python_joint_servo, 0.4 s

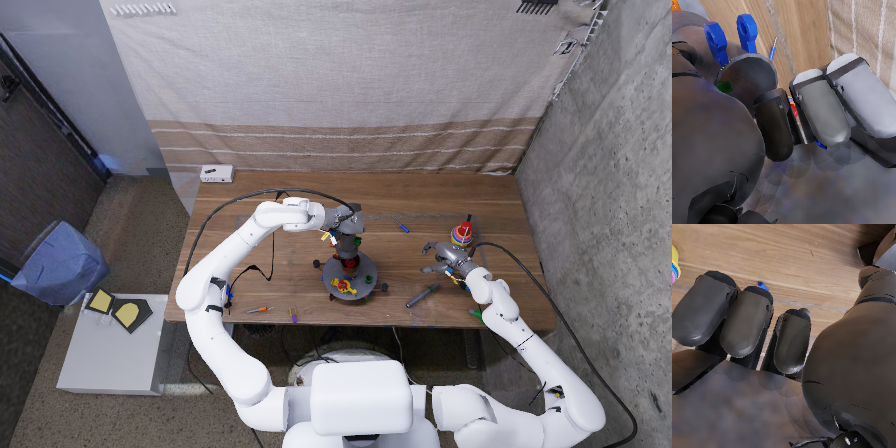R joints -88 -71 24 -128 5 -21 22, 491 -257 209, 8 45 -89, -96 28 5, 58, tips -56 -131 234, -55 -198 235, -22 -142 136, 2 -144 130, 17 -149 127. L joints -20 46 58 -105 26 -45 -47, 530 20 350, 45 22 -87, 45 -89 0, 51, tips -77 140 216, -78 203 217, -40 150 120, -16 154 117, 1 158 112. Camera -108 40 1402, 54 1 -84, -1 -100 -2
right.servo_j([-1.531, -1.240, 0.424, -2.240, 0.085, -0.366, 0.388])
right.gripper.move(0.058)
right.move_thumb(-0.056, -0.131, 0.234)
right.move_index(-0.055, -0.198, 0.235)
right.move_middle(-0.022, -0.142, 0.136)
right.move_ring(0.002, -0.144, 0.130)
right.move_little(0.017, -0.149, 0.127)
left.servo_j([-0.354, 0.805, 1.014, -1.830, 0.456, -0.778, -0.812])
left.gripper.move(0.051)
left.move_thumb(-0.077, 0.140, 0.216)
left.move_index(-0.078, 0.203, 0.217)
left.move_middle(-0.040, 0.150, 0.120)
left.move_ring(-0.016, 0.154, 0.117)
left.move_little(0.001, 0.158, 0.112)

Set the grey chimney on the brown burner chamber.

right.gripper.move(0.060)
right.move_index(-0.055, -0.197, 0.235)
left.servo_j([-0.331, 0.802, 1.019, -1.849, 0.473, -0.795, -0.786])
left.gripper.move(0.005)
